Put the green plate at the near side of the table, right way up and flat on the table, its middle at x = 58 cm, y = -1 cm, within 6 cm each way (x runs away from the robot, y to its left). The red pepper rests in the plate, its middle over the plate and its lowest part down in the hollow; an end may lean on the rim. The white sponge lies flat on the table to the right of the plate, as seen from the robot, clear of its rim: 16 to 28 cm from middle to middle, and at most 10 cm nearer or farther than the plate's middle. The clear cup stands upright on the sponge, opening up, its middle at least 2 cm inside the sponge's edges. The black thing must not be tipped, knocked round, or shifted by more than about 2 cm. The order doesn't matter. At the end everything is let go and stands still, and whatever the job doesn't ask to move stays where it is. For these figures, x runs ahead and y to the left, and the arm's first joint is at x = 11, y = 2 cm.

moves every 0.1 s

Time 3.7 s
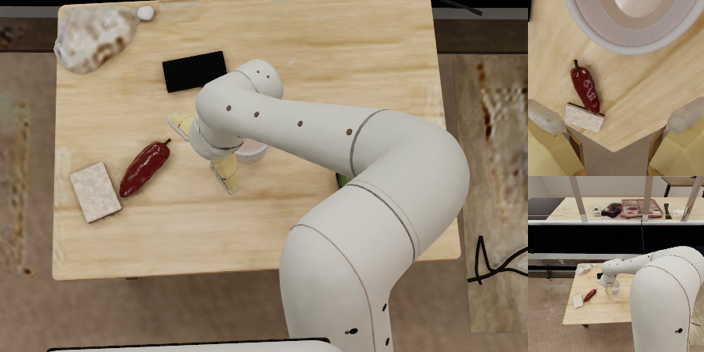C575 R476804337467595498564521426150e533673283

R508501501e506502499
R528505502e522508496
R551509503e540515491
R565510502e551519486
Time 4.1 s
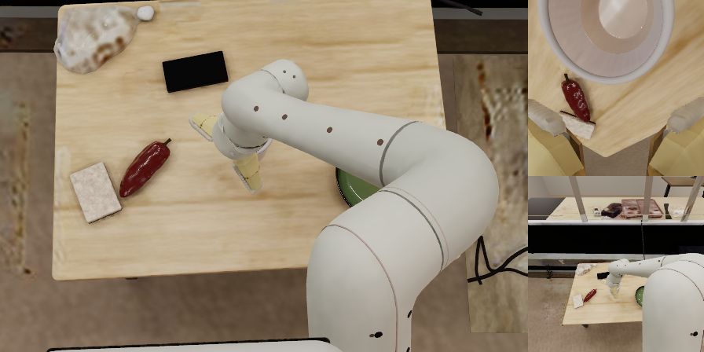C575 R489806338468595498566521427150e542676281

R563508501e550519482
R545505500e536514485
R521502500e516507493
R505501500
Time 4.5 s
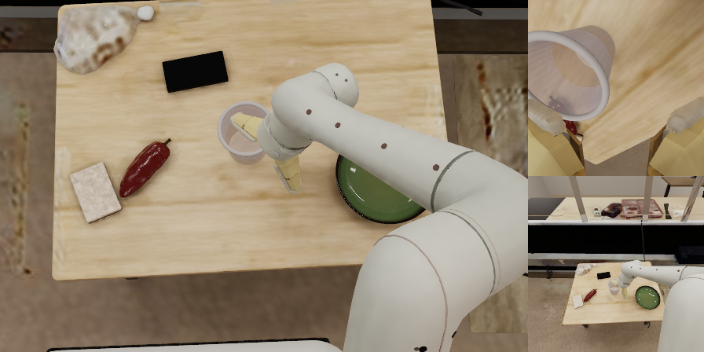C575 R503808338468595498564521426150e554681276

hold
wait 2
R503501500e503501498
R513502500501498501500e511505495
R528504500503495501500e523510489
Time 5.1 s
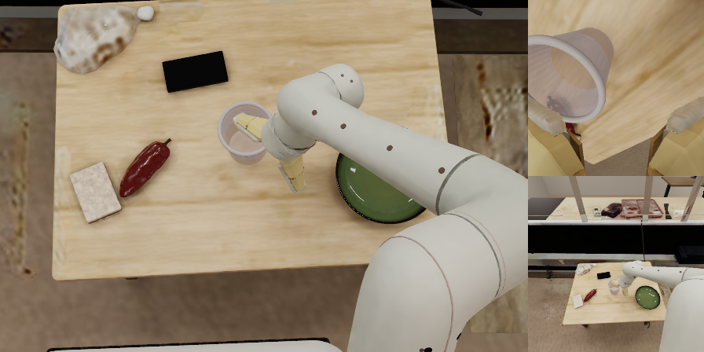C575 R507809338467594498566522429150e557683274

R543505499504494502500e534516481
R555505497505494502500e542521473
R566505496506495503500e548524464
R574504493507495503500e551528455
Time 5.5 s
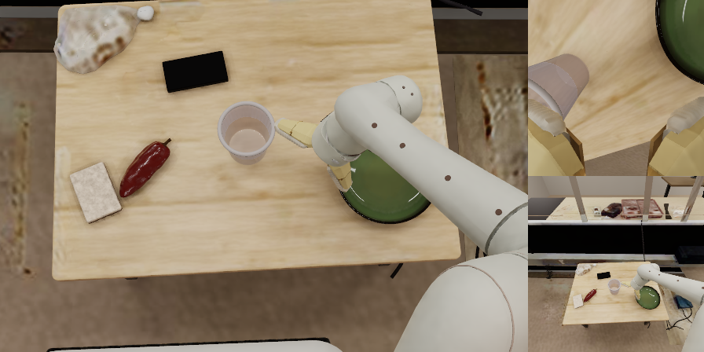C575 R529810338464593502574530439150e573691263

R581504489509496503500e551530447
R584501484510498503500e548530439
R586499479510500502500e542530434
R583498475510501501500e535529433
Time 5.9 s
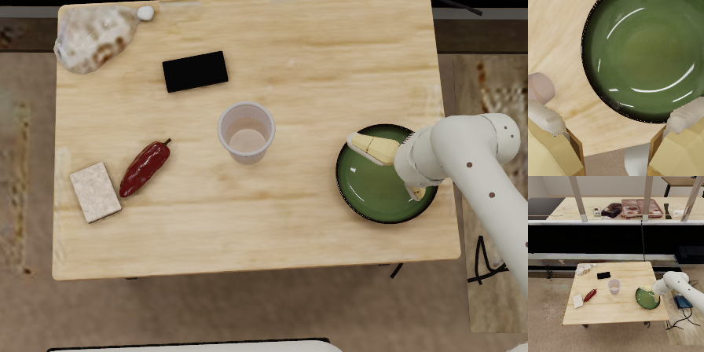C575 R561810332462591513576539449150e591702241

R576497472509501500500e527526437
R565497473508502499500e519522444
R549497477506502499500e512517456
R529498484503502500500e507511473
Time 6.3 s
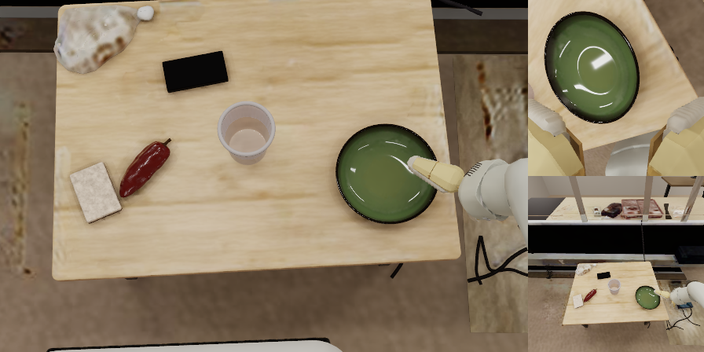C575 R584809322463590522576543452150e598710222

R512499494e503504489
R503500499
hold
hold
hold
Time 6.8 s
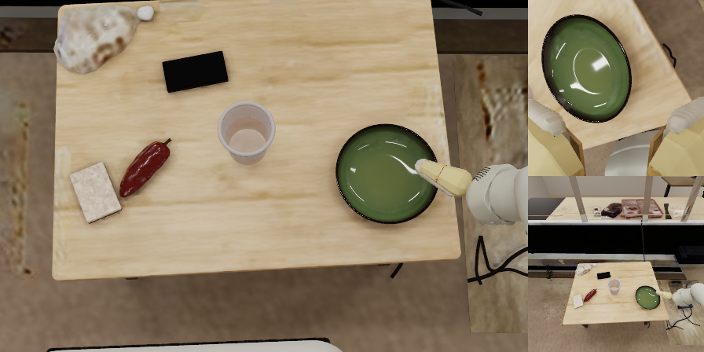C575 R586809321463590523576544452150e599711219

R501506499500500500460
R502512498500500500460
R503516497500500500460
R502511498500500500460
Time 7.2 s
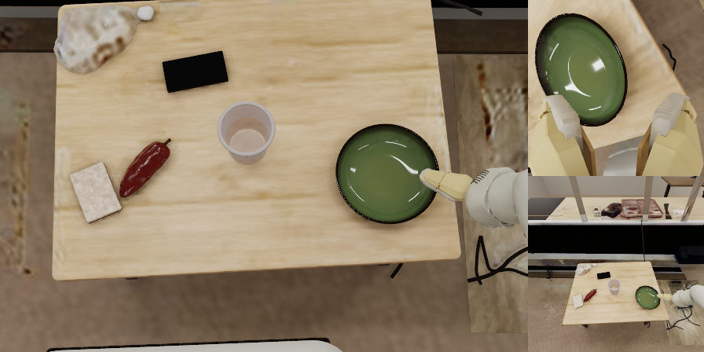C575 R587813321463590524576544452098e599713219

R501511499500500500460
R500513500500500500460
R499517499500500500471
R498513500500500500485
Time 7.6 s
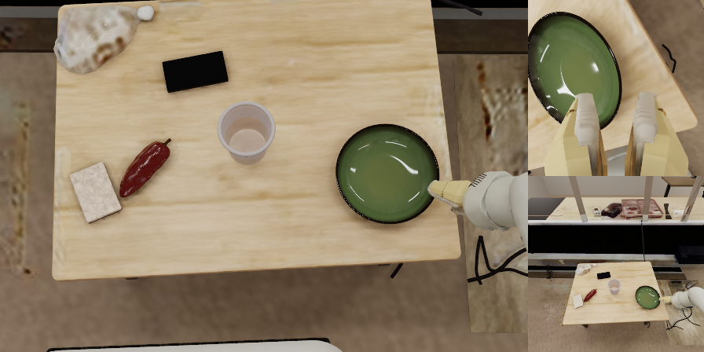C575 R587818321463590524576544452048e600716220

R497513501500500500495
R496514502
R495516502
R496512502
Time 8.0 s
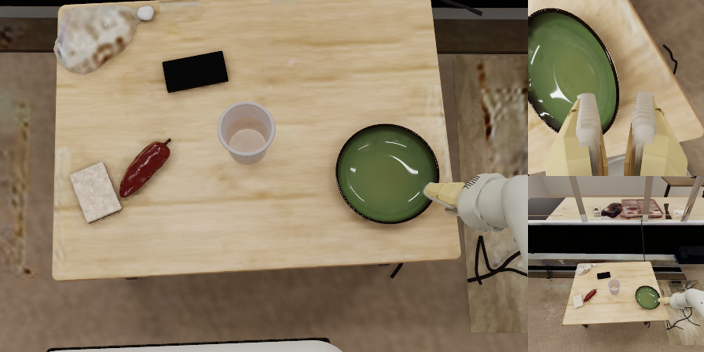C575 R586823322463590524576544452045e601718221

R495512502
R495513503
R494515503
R494514503
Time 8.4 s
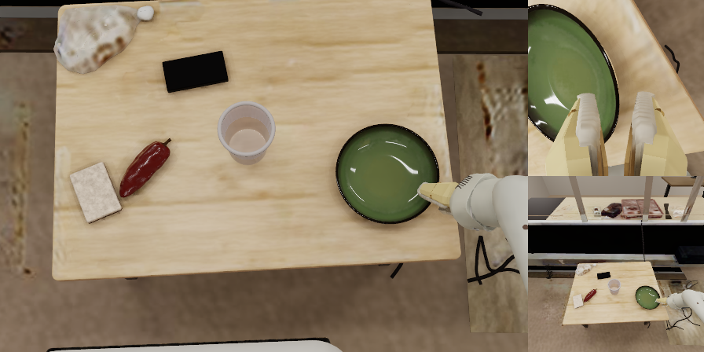C575 R584828323463590524576544452045e602721223

R494514503
R494513503
R495511502
R497506501500500500460
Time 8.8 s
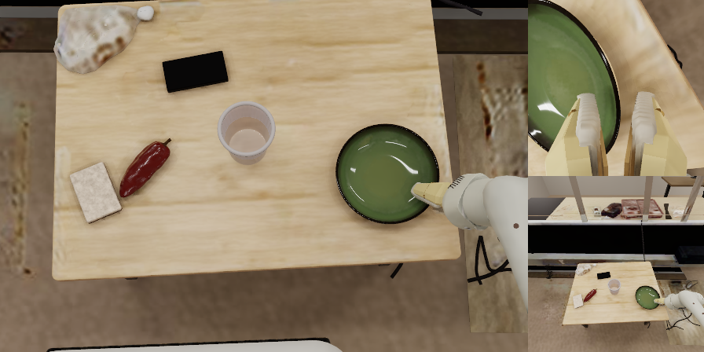C575 R582832324463590524576545452038e602723225

R499503500500500499460
R500501500500500499469
R500500500500500500489
R500500500499500500491
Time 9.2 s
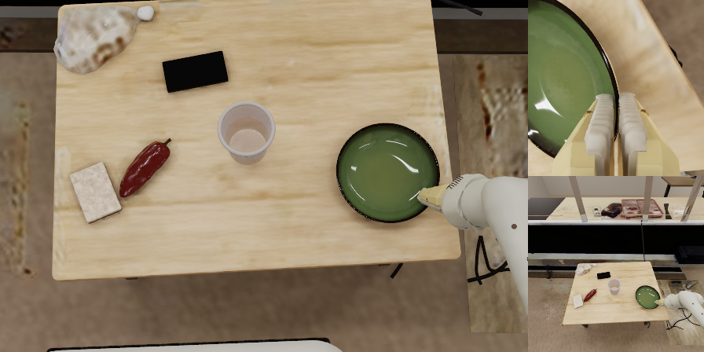C575 R582832324463590524576544452009e602723226

R500500500499500500491
R500500500500500500491
R500495500
R500489500
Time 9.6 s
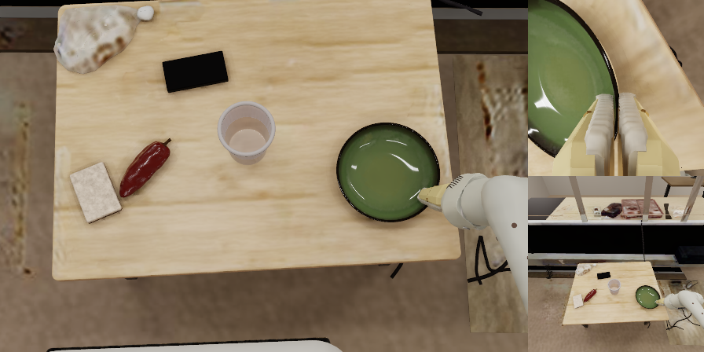C575 R582832324463590524576544452009e602723226

R500483500
R500482501
R500482501
R500482501
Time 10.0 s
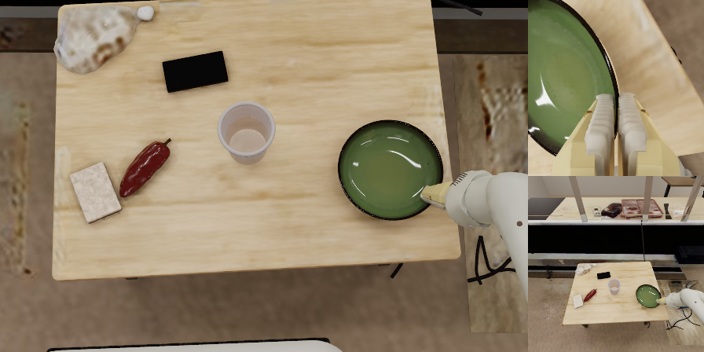C575 R582826324463590524576544452009e601720224

R500486501
R500492501
R500496501
R499497501
R499497501
R499497501
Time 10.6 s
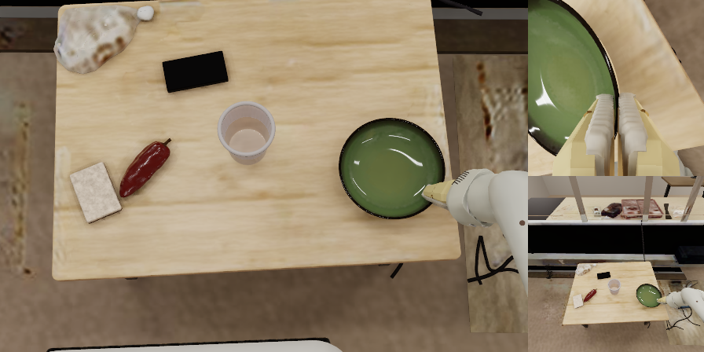C575 R582824324463590524576544452009e601718224

R499497501
R500498501
hold
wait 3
R492499500500498500492e499497502
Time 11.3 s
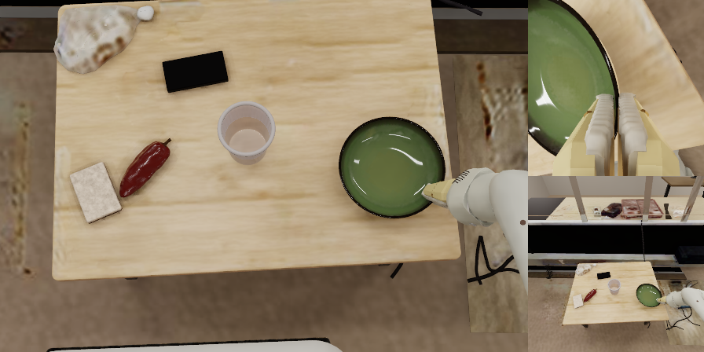C575 R582823324463590524576544452009e600717224

R470498499501494500492e495489506
R442497496501489499492e491480512
R423498486500486499492e487473515
R415499476500483500492e484469516
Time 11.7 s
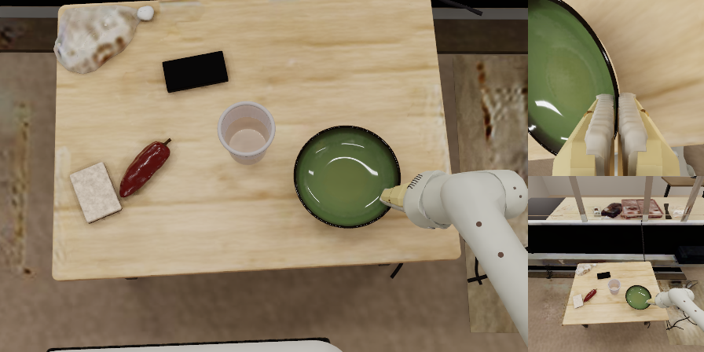C575 R558822320460589519582545464009e597710228

R419502465500483500492e482469515
R432504459499485499492e482471513
R449504461498488499492e485477510
R470503474499492499492e490485506
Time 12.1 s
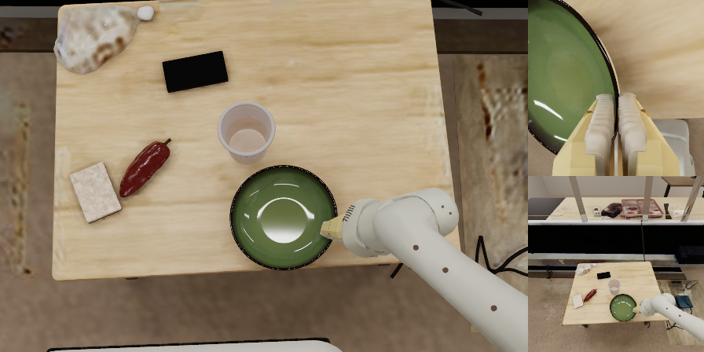C575 R534823306457590510587544479009e591700232

R488502489500497499492e496494503
R497501498
hold
hold
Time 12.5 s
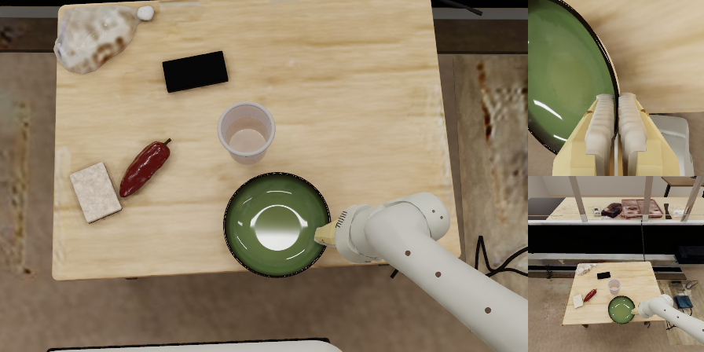C575 R532824304458590510588543480009e590699233

hold
R499503505
R498506510
R499509511
R499510508
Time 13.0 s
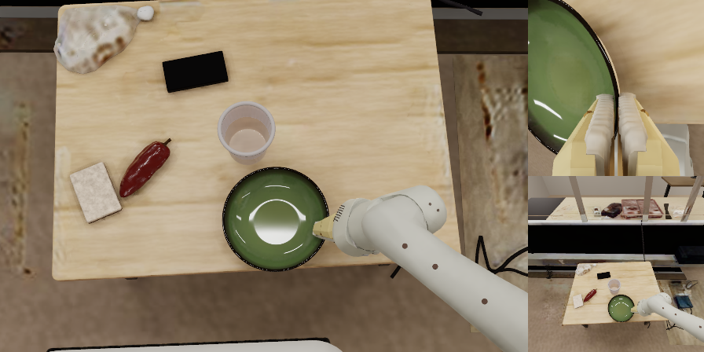C575 R531826308458590510588543481009e590700236

R500511505
R500511503
R500513501
R500515500
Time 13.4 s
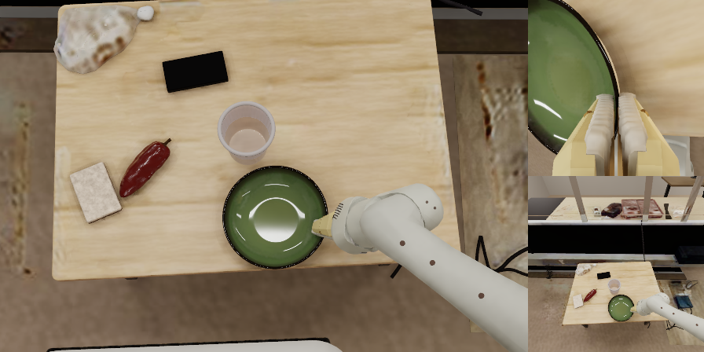C575 R531830309458590510588543481009e591703239

R500512499
R500507498499500501532
R501504498499500501532
R501503498500500500524
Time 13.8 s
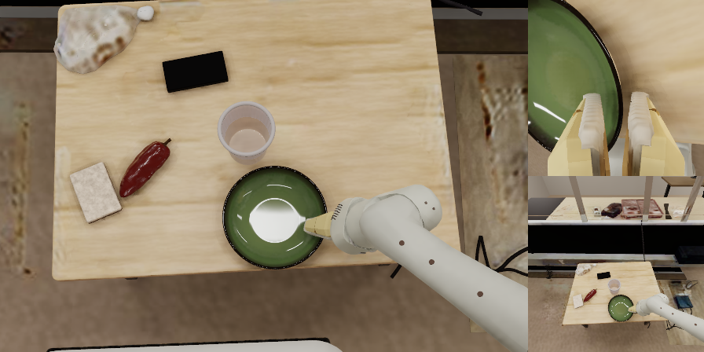C575 R531832309457590510588544481036e592705240

R502502498500500500505
R502502498
R502501499
R501501499
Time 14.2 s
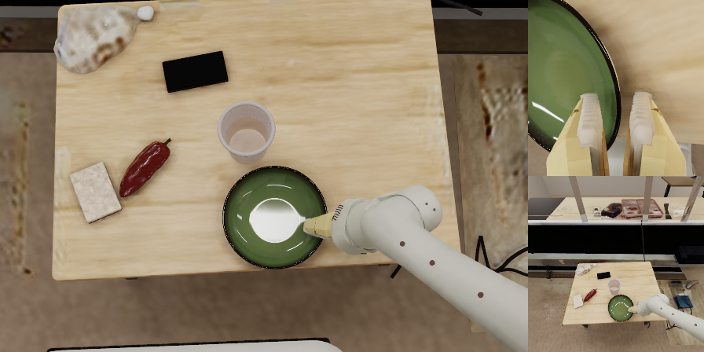C575 R531832309457590510588544481039e592705240

R503495498500500500536
R506490498500500500536
R507486499500500500523
R506485500500500500505
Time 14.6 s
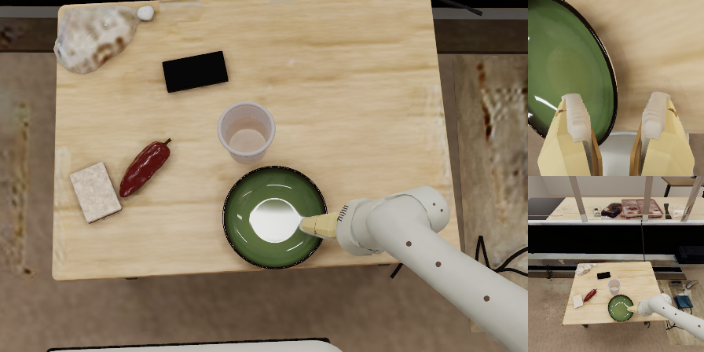C575 R533829308457590509587544480074e592703237

R506485500
R506484500
R506484500
R506486501
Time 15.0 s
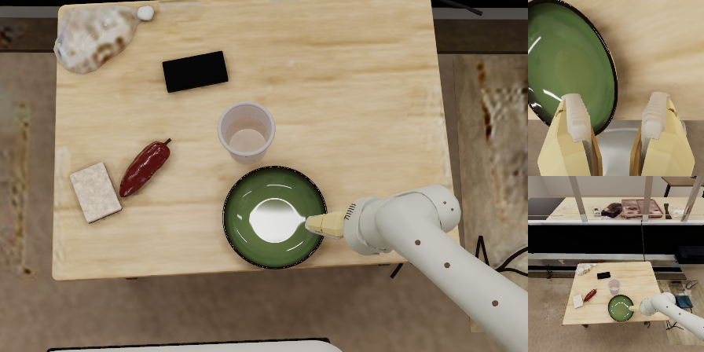C575 R535823307457590509587544480074e591700233

R503492501
R501496501
R499498501
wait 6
R495497503499500499500e497497506
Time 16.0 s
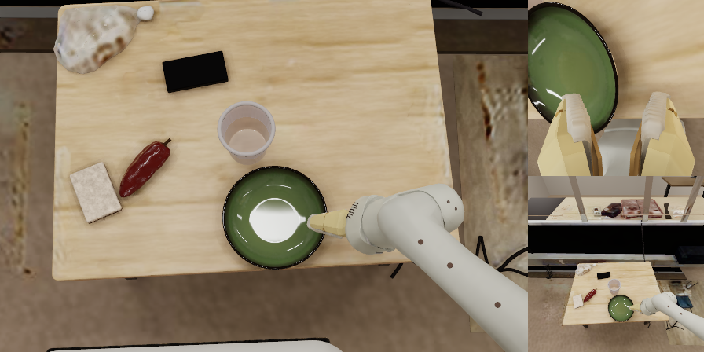C575 R536821308457590509588544480074e590699234

R481491511495502498500e490492522
R463483520492503496500e480487541
R450477525491503494500e471483552
R445475524491503492500e467482552
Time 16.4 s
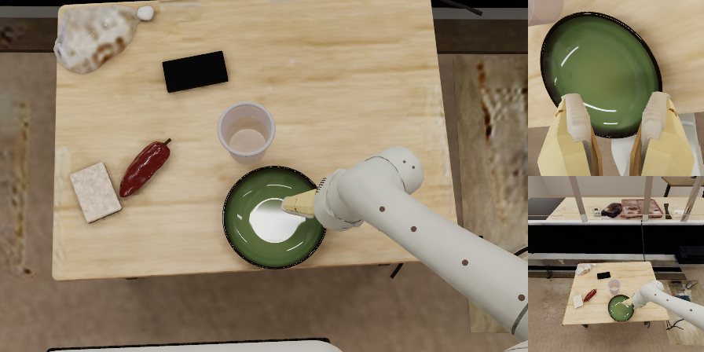C575 R522814314463593501588535469074e583694247

R449477519493503493500e468485544
R464484512497501496500e478490528
R484493505e490495512
R497499501
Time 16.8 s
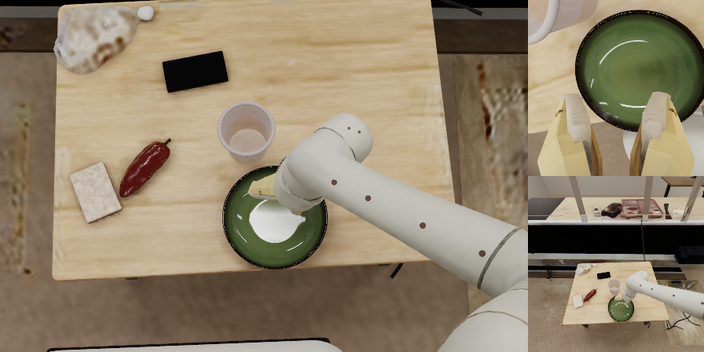C575 R510809318468595497589529466074e575691257

hold
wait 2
R498501502e498501505
R490503507499501498500e495505515
R479506515498502496500e490510529
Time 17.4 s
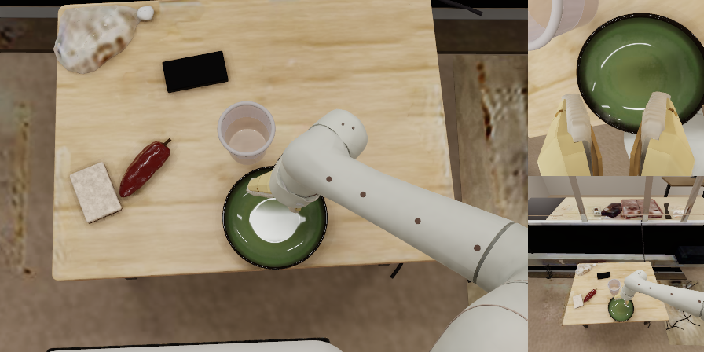C575 R508810321471596497589526464074e573692261

R466509520497502496500e484516542
R455512524497503495500e477520551
R447514526497505493500e469523558
R439516526497505493500e460525561
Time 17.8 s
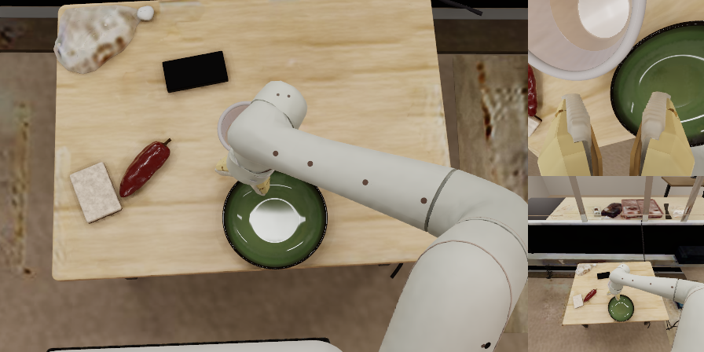C575 R491814331479598495588516455074e563699280

R433517524498505493500e453527560
R433518521500507492500e448528557
R432518517501507492500e445527551
R433516512501507492500e443526545
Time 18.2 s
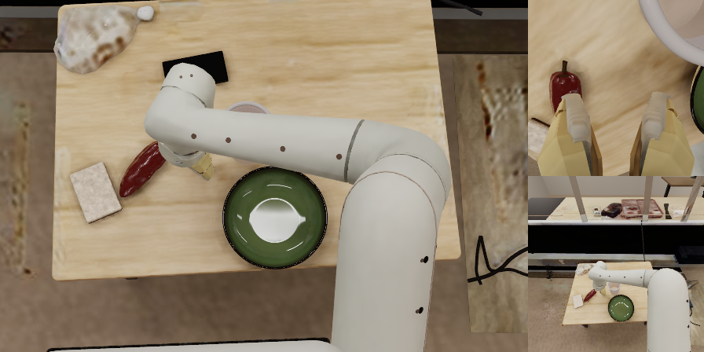C575 R466820340491600498583506445074e544709301

R439515507501507493500e446524537
R448513503502505495500e454520528
R461511501502504496500e464515519
R475507499501502498500e478509511
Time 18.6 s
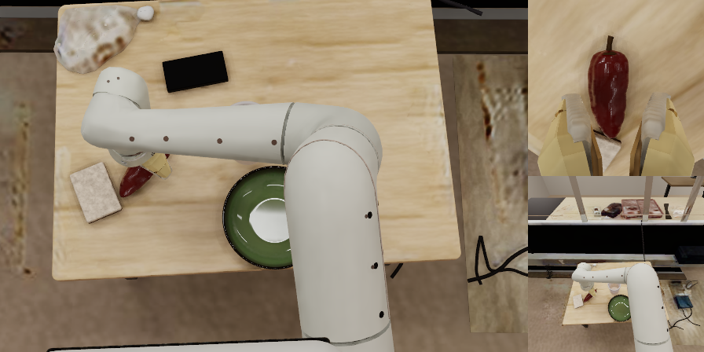C575 R448824341498600501578502438074e528716311

R489503499e490504505
R498502500
hold
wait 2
R500507500
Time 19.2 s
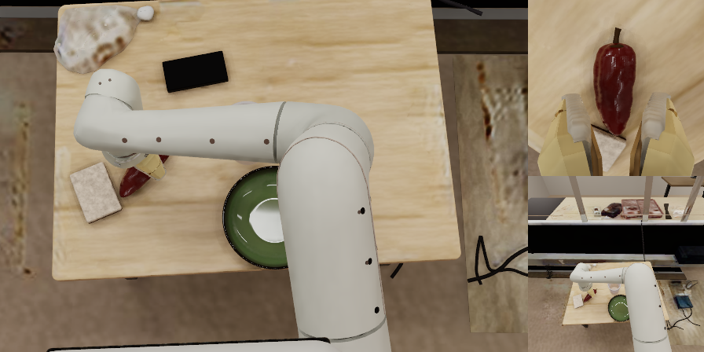C575 R447825341498600501578502438074e526717312

R500513500
R500516500
R501516500
R500515500
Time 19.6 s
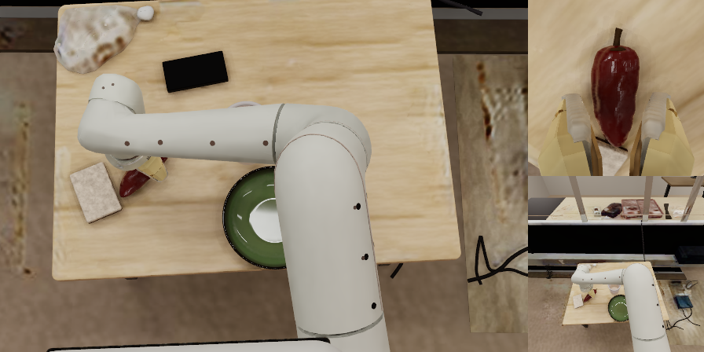C575 R447830341498600501578502438074e525720313

R500514499
R500512499
R500511500
R500510499
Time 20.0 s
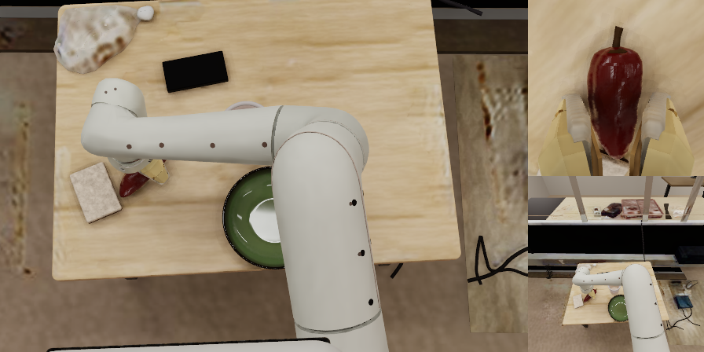C575 R447835341498600501578502438074e525722314

R500507499
R500503500500500500460
R500501500500500500460
R500501500500500500460
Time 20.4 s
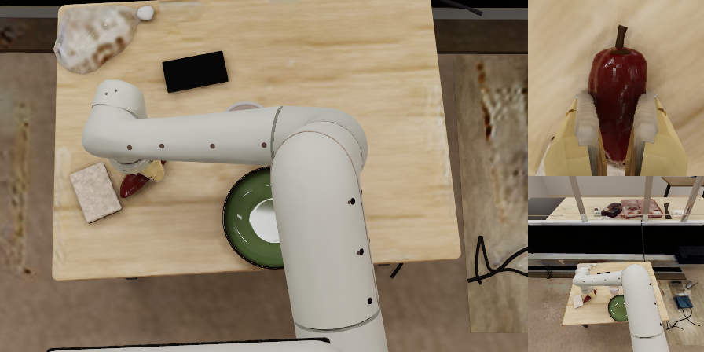C575 R447836341498600501578502438050e524723315

R500501500500500500460
R500501500500500500460
R499500500500500500460
R500500500500500500460
